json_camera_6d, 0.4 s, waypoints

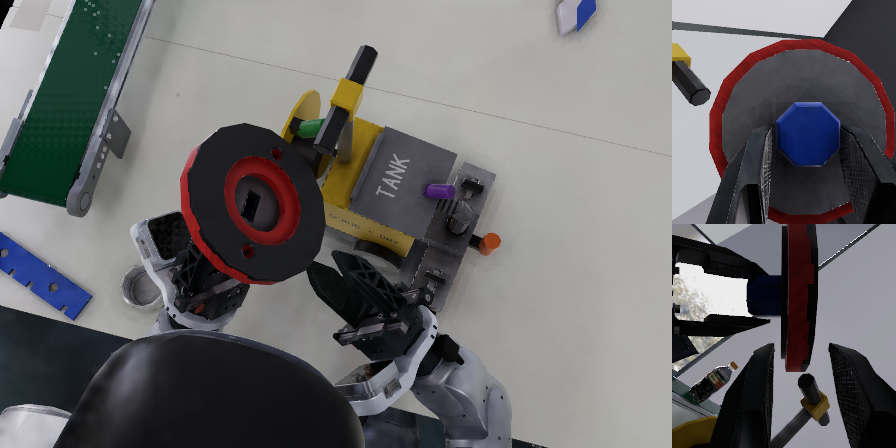R -7 35 518, -65 -65 -39, 68 -26 -69, 29. L -85 -7 506, 39 -70 -59, -63 26 -73, 34. Camera 761, 0 -28 -96
{"right": {"position": [-0.007, 0.035, 0.518], "rotation": [-0.346, 0.713, -0.609, 0.677, -0.259, -0.689], "gripper": 0.029}, "left": {"position": [-0.085, -0.007, 0.506], "rotation": [-0.669, -0.659, 0.343, -0.633, 0.264, -0.727], "gripper": 0.034}}

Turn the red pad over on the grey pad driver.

{"right": {"position": [-0.015, 0.027, 0.513], "rotation": [-0.344, 0.715, -0.608, 0.676, -0.262, -0.689], "gripper": 0.027}, "left": {"position": [-0.085, -0.007, 0.507], "rotation": [-0.669, -0.659, 0.344, -0.633, 0.263, -0.728], "gripper": 0.020}}
